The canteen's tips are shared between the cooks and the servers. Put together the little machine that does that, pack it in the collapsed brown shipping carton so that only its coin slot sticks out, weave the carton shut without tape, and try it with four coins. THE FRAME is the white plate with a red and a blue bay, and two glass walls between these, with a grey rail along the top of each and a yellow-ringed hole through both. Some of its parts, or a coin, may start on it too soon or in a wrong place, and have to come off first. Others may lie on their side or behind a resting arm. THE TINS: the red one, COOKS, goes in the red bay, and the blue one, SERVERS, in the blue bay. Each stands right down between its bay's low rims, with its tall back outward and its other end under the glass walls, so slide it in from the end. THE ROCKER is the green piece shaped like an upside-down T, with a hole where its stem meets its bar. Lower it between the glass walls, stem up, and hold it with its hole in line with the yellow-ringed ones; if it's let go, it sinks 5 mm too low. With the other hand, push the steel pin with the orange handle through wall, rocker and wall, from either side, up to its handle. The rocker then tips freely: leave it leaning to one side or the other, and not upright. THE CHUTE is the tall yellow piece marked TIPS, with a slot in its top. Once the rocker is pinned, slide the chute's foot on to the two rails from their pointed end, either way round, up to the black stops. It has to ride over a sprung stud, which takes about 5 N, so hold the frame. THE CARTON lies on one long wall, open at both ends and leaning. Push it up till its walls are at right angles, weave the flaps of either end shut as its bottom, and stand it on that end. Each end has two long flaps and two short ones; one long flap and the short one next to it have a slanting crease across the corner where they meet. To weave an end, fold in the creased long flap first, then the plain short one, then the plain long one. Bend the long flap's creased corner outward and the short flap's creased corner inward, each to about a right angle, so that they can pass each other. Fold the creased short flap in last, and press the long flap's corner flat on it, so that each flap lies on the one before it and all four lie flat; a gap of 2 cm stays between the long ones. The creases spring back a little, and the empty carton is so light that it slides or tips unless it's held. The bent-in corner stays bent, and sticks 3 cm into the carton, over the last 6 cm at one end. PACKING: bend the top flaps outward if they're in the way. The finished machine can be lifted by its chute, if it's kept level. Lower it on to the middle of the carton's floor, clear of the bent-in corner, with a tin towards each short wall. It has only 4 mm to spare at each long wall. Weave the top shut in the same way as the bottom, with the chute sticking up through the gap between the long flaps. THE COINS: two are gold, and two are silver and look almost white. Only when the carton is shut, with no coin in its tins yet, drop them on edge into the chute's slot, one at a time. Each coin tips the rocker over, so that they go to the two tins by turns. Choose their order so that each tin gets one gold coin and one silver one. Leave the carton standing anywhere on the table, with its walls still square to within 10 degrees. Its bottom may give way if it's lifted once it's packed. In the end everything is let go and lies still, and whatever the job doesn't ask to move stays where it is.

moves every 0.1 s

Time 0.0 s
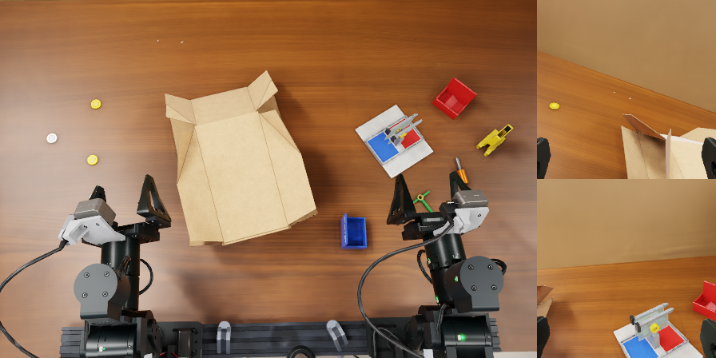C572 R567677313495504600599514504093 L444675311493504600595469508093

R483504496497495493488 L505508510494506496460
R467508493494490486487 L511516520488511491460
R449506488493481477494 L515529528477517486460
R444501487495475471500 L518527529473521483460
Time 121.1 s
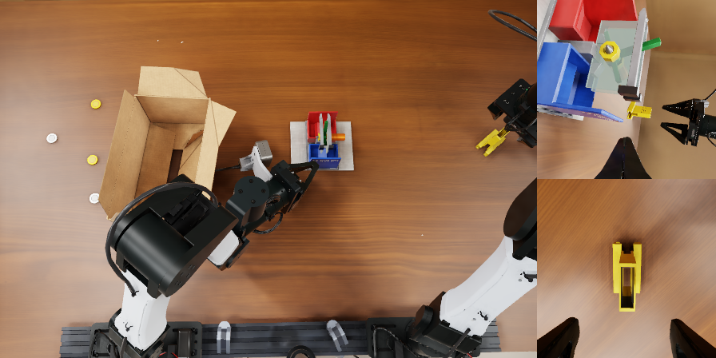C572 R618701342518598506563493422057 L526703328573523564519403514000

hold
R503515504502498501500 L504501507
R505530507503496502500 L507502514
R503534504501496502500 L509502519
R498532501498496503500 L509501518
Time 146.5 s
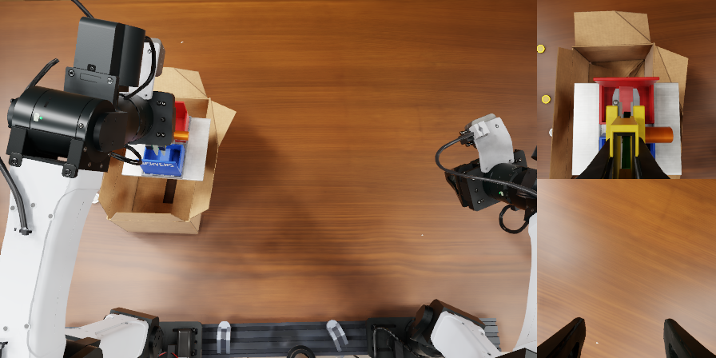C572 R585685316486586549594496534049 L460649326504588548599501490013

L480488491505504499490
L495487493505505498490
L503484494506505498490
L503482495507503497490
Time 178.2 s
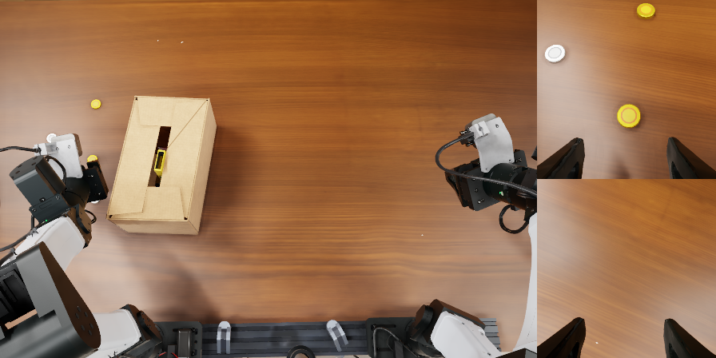C572 R585685316486586549594496534049 L411714331485568572598501519052

hold
L500503512
L500506524502501500500
L499513529
L499520525
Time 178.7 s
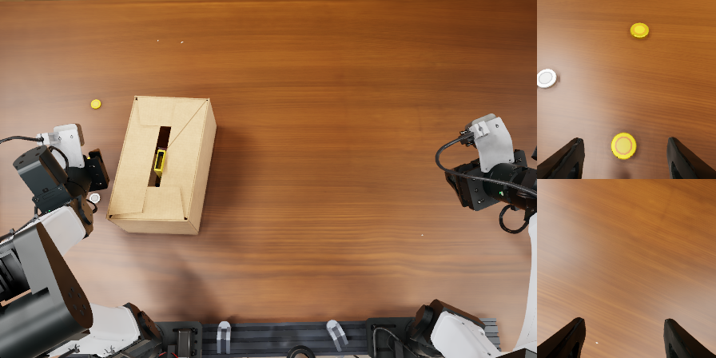C572 R585685316486586549594496534049 L411715338486565575599502516052

L500526513497499498500
L500529505496498498500
L497530499496497498500
L496530497496496498500
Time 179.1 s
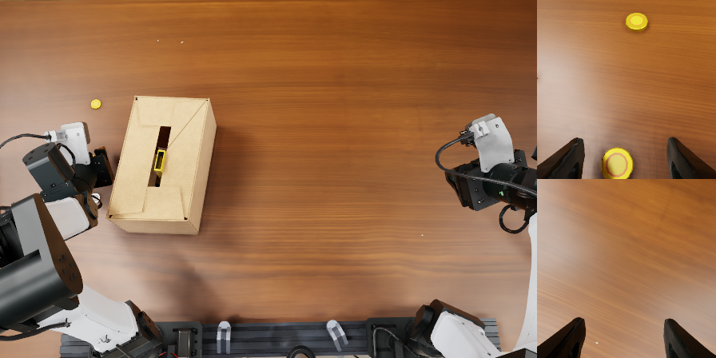C572 R585685316486586549594496534049 L411721341487565575599502516052

L497523496496497498500
L498517495496497498500
L498511496497497499500
L499511496497497499500
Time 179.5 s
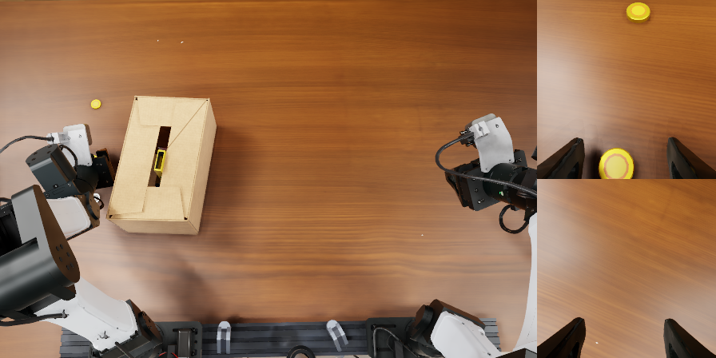C572 R585685316486586549594496534049 L411723341487565575599502516052

L499511496497497499500
L499511495497497498500
L499509496497498499500
L499505497
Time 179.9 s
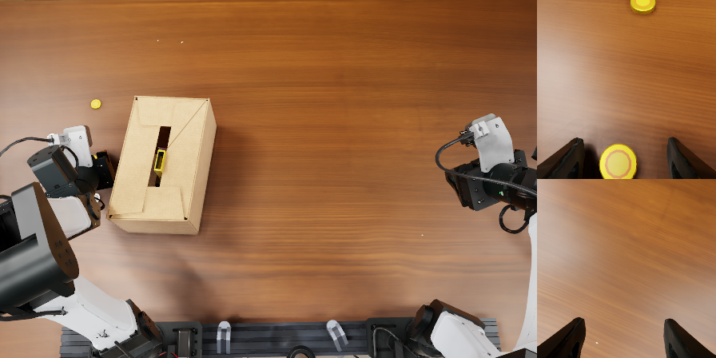C572 R585685316486586549594496534049 L411725340486566573598501517052

L500504498
L499504498
L499504498
L499504498
L500504498
L500504498
L500504498
L500504498
L501504497
L501504497
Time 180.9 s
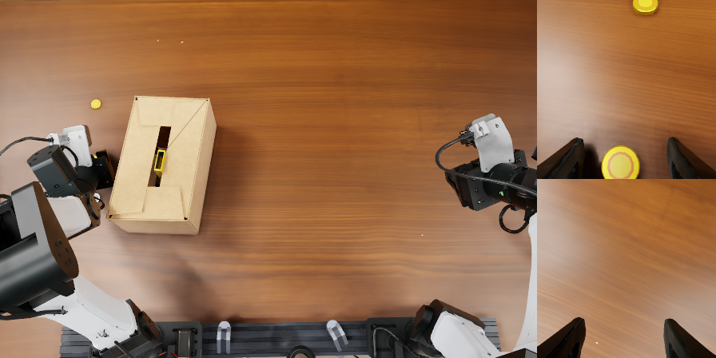C572 R585685316486586549594496534049 L410725341486566573598501518052

L501504497499500499460
L501503497499500499460
L503504497499500499479
L504504497499501499490
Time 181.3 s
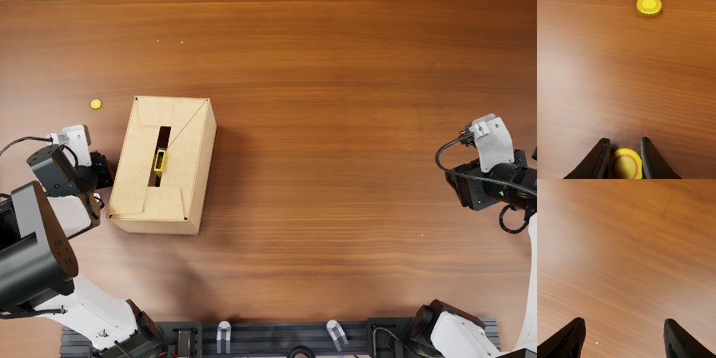C572 R585685316486586549594496534049 L410725341485566573598502519021

L503504497499501499490
L503503497499501499490
L503482498498504502490
L503461500497507506490
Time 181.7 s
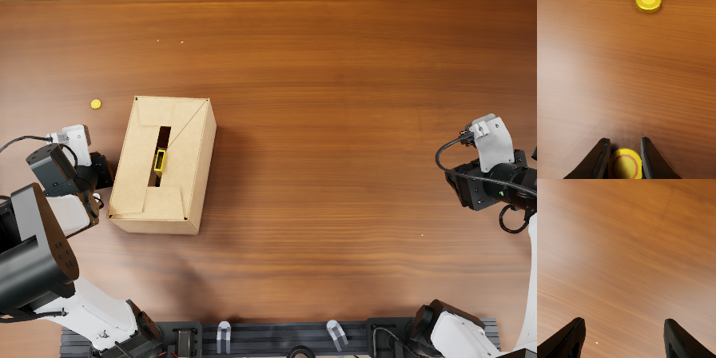C572 R585685316486586549594496534049 L411725339487570570598501518021

L505440500491515517490
L503420507491522528490
L501404520493530536490
L499402522493534539490
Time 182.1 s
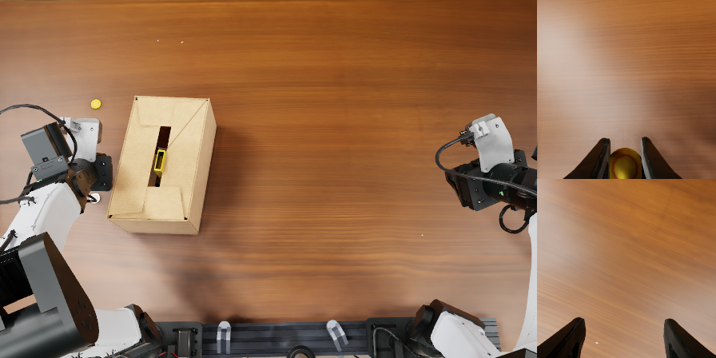C572 R585685316486586549594496534049 L417712332489585551598517493021

L502413517490536539490
L506420513488536538490
L511429511487536537490
L514434511486536536490
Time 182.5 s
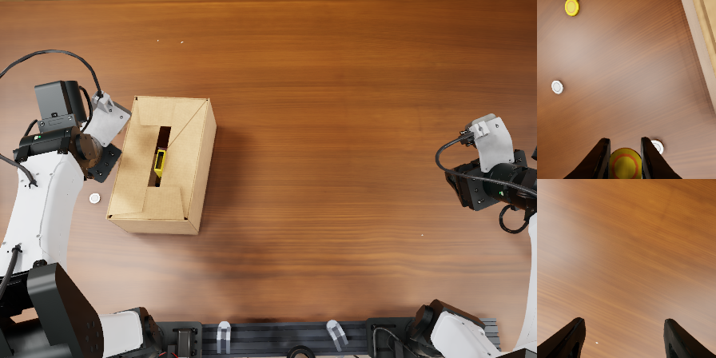C572 R585685316486586549594496534049 L422697329479592533578536449021

L518439508486535536490
L521443507486534535490
L526451504485532534490
L529455503485531533490
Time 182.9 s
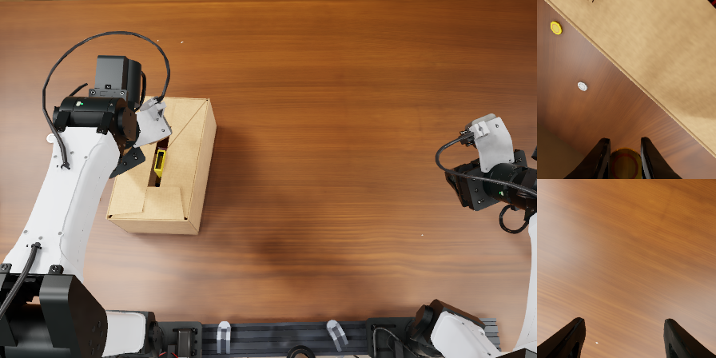C572 R585685316486586549594496534049 L432686324460590519539536415021

L536461503486531532490
L542465503487531530490
L544483501489527525490
L543499500492522521490
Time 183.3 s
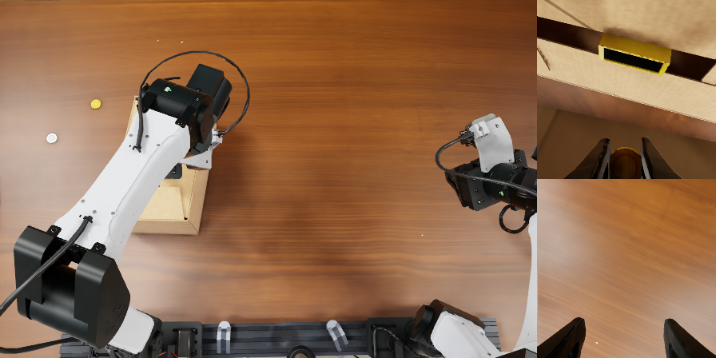C572 R585685316486586549594496534049 L445682320440579514497515401021

L528510504498514513490
L516514508504508506490
L505509508506503501490
L501504506506502500490
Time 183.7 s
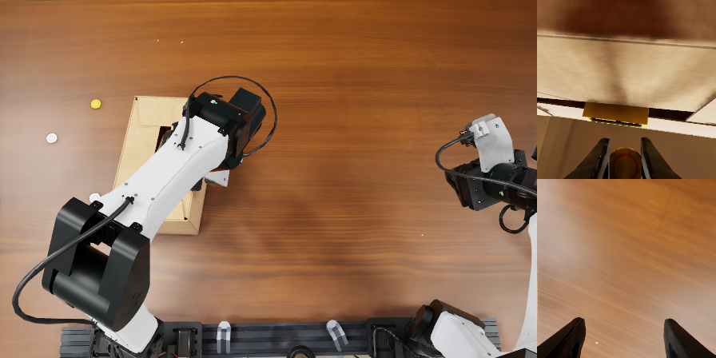C572 R585685316486586549594496534049 L450689320434574517486510401021

L502502507506501499490
L503501506506500499490
L503498507506500498490
L504497506506500498490
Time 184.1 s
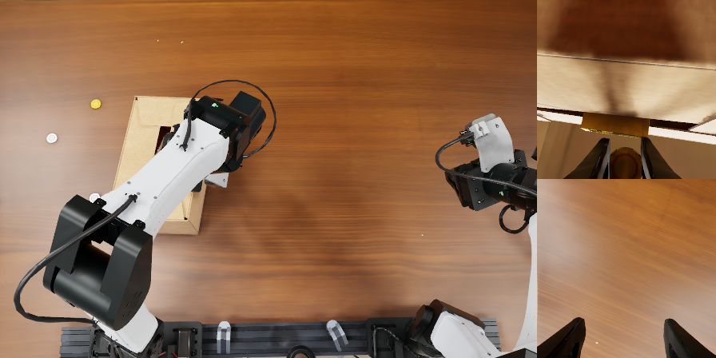C572 R585685316486586549594496534049 L450690320433573517485510402021

L504497506506500497490
L505497506506500497490
L505498505505500497490
L505498505505500496490
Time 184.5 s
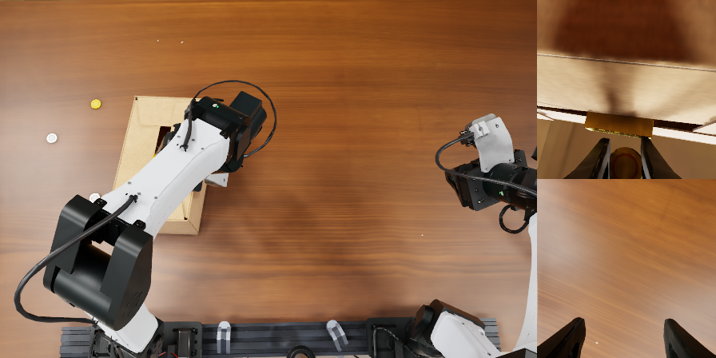C572 R585685316486586549594496534049 L450690321433572519485512402021

L504498504504500497490
L503498502503500497490
L503498500502500497490
L502498499501500497490
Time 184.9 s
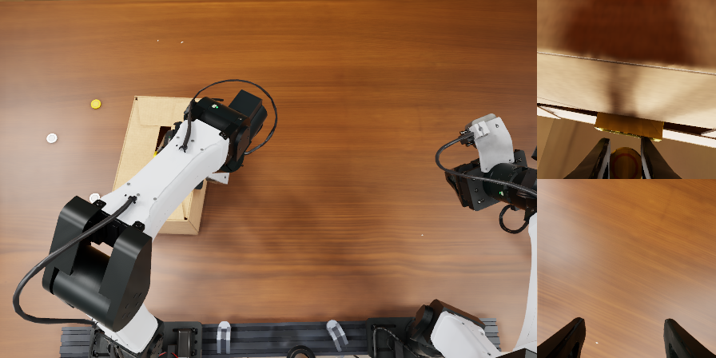C572 R585685316486586549594496534049 L450690322434572521485515402021

L502498499
L501498499
L501498499
L500497499
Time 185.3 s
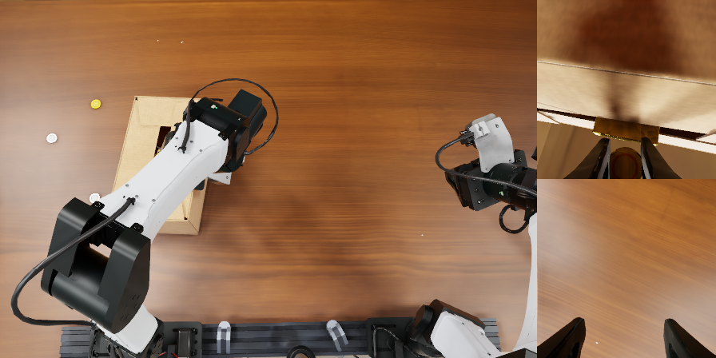C572 R585685316486586549594496534049 L451691321436574520486515402021

L499496500
L498496501
L498496501
L498497501
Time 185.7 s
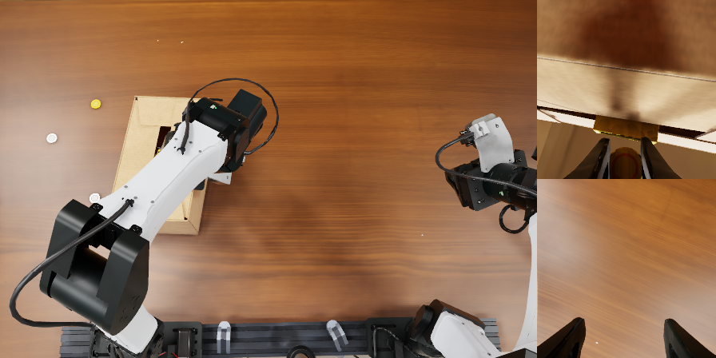C572 R585685316486586549594496534049 L451690321437575521486515402021

L498497502
L499498502
L499498501
hold
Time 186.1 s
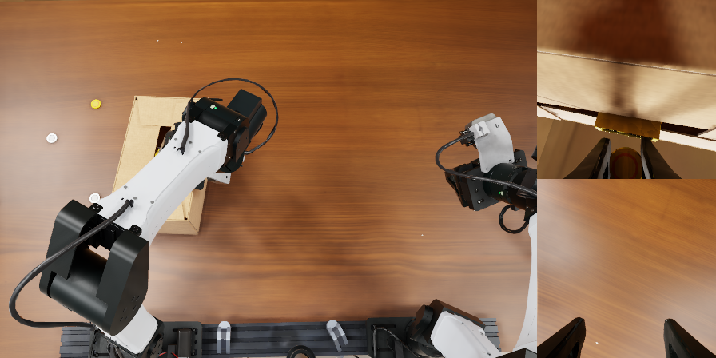C572 R585685316486586549594496534049 L451690321436574521486516402021

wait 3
L499499501501499500490
L497498503
L497499502
L498499502
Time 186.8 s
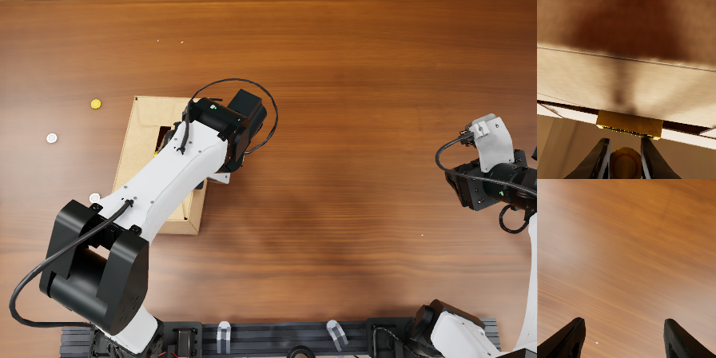C572 R585685316486586549594496534049 L451689322435573522486516402021

L498499502
L498499502
L498499502
L499499501
hold
hold
L499499501
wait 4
L500499501500499499526
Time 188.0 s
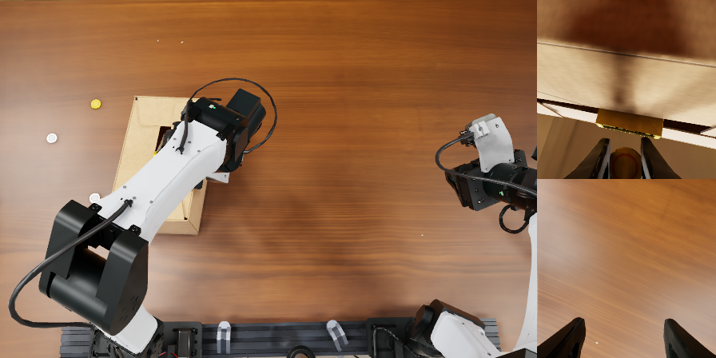C572 R585685316486586549594496534049 L450689322435573522486516402025

L500499501500499499526
L501500501500499499515
hold
hold
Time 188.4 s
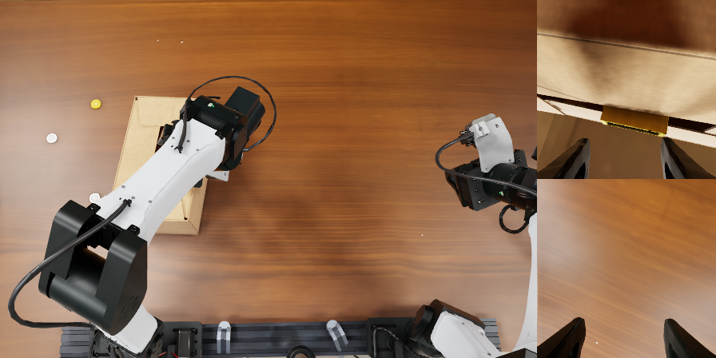C572 R585685316486586549594496534049 L450689322436573522487517402045

hold
hold
L501502499
L501502499
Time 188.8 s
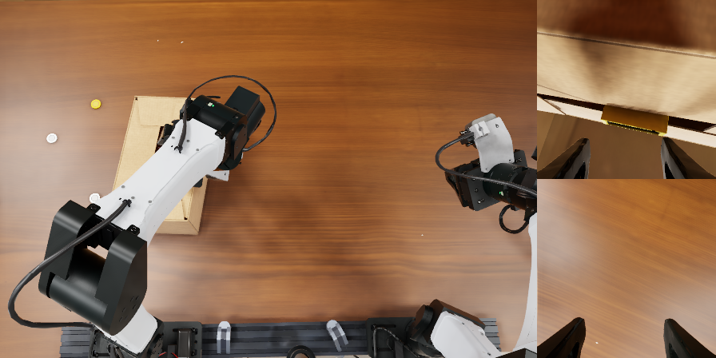C572 R585685316486586549594496534049 L450689322436574522487517402045

hold
L500485499501498497507
L499469498502496495507
L491477523512486486500
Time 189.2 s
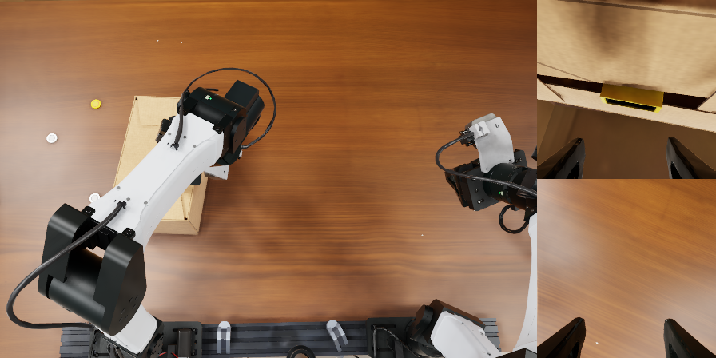C572 R585685316486586549594496534049 L450684322437575519490517402051

L482492547521477478500
L474504554525470474500
L475511550524469473500
L477514543523469472500
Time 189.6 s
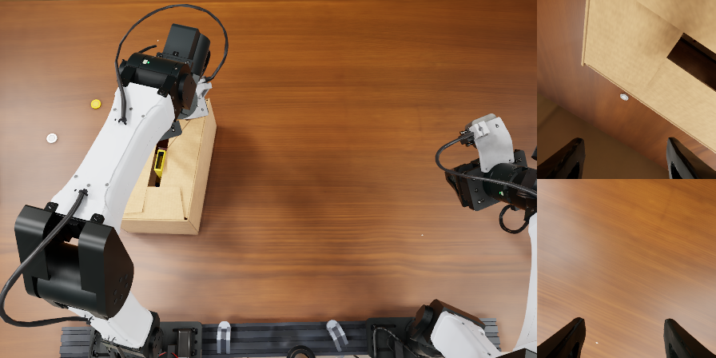C572 R585685316486586549594496534049 L442682341452583527528544415051

L477512540524469471500
L475510537525469471500
L475509535525468470500
L474514530523468469500
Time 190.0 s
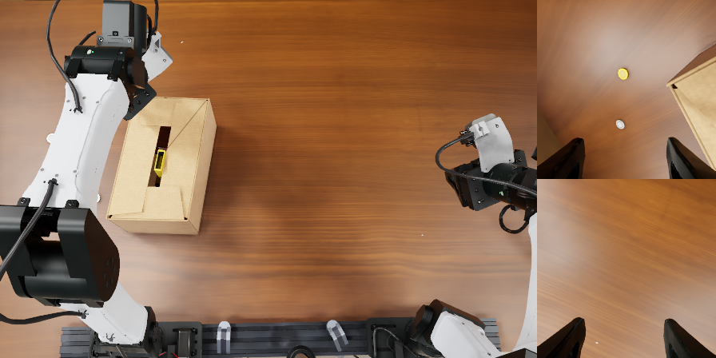C572 R585685316486586549594496534049 L432683354465585539566552446051

L473519527523468469500
L472524522524468469500
L473532514524469468500
L477548501523469467500
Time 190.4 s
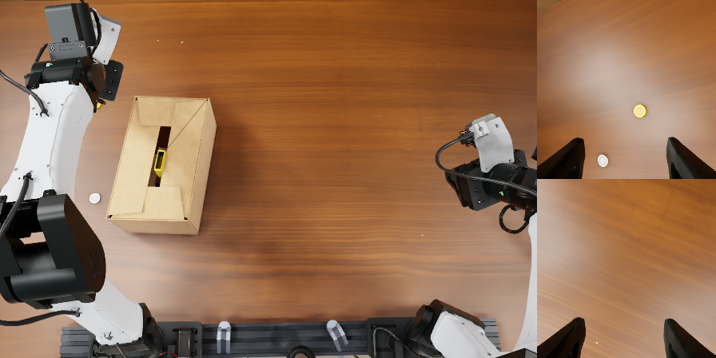C572 R585685316486586549594496534049 L420686366472578556591540490051

L481556493523469467500
L487565484520471468500
L489568480518472470500
L490559486512479478500
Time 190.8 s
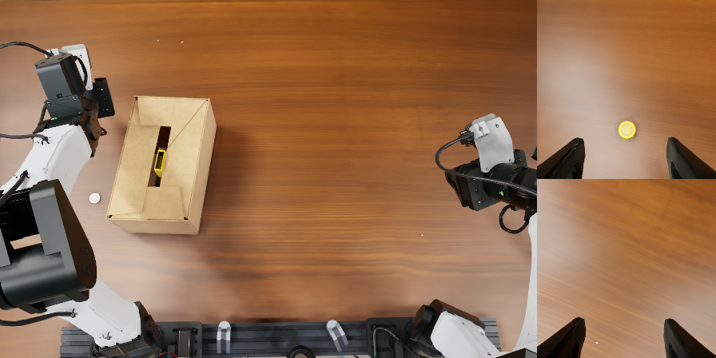C572 R585685316486586549594496534049 L412702366473567569596511526051

L490555492506485485500
L496539494501492491500
L500526492498496495500
L502516492498498497500
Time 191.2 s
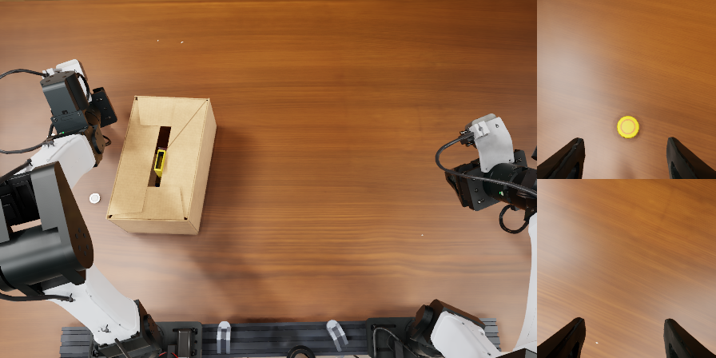C572 R585685316486586549594496534049 L410710366472566570594502535051

L502514494
L502514493
L502515493
L502513494
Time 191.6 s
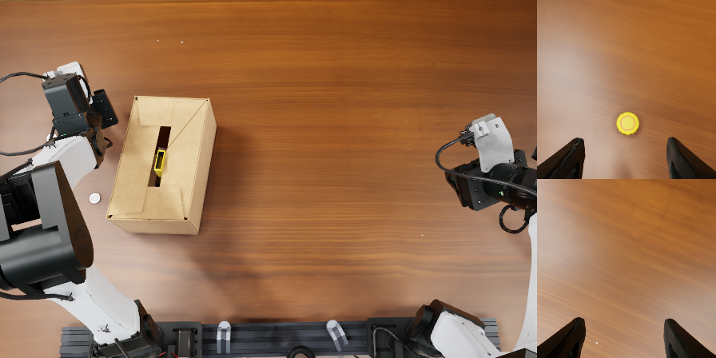C572 R585685316486586549594496534049 L410712365473567569593501536051

L501509496
L500503498
hold
hold
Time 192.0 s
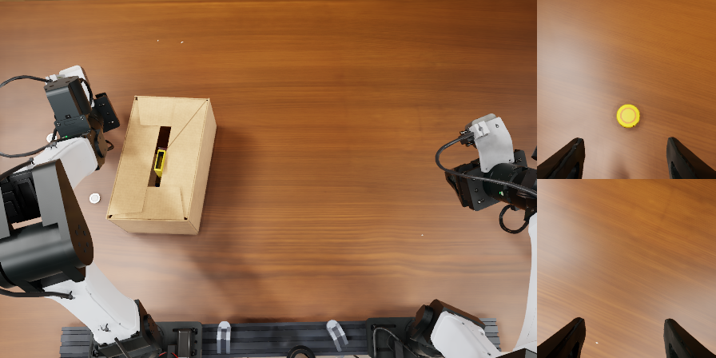C572 R585685316486586549594496534049 L411713364473568569593501536051

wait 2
L497503510501501500500
L493505520502501501500
L491509527
L490505531503501502500
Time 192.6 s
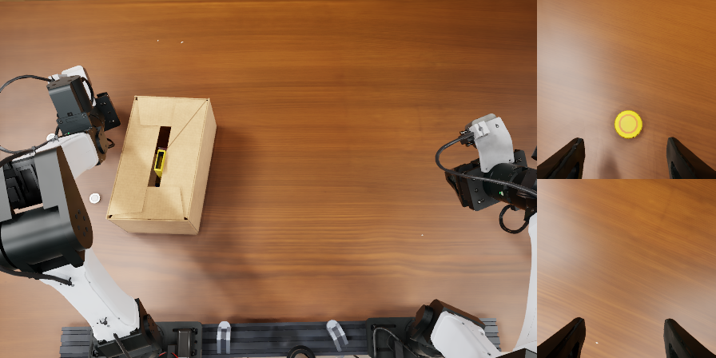C572 R585685316486586549594496534049 L409718367473569568593501536051

L492505525503501502500
L494508518503501502500
L496512510501501501500
L498516506
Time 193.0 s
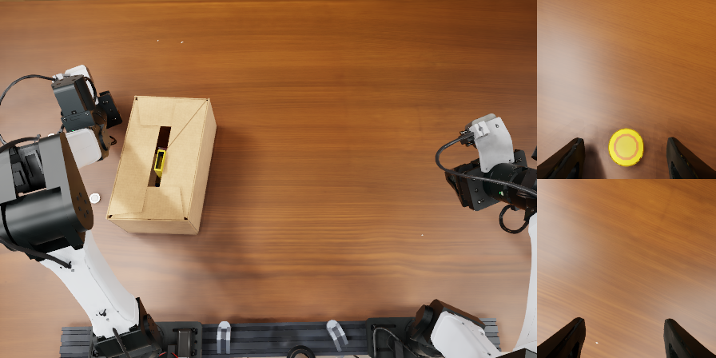C572 R585685316486586549594496534049 L408724371473568569593500536051

L498507506
L499505504
L500505501
L500505501
L500505501
L500505501
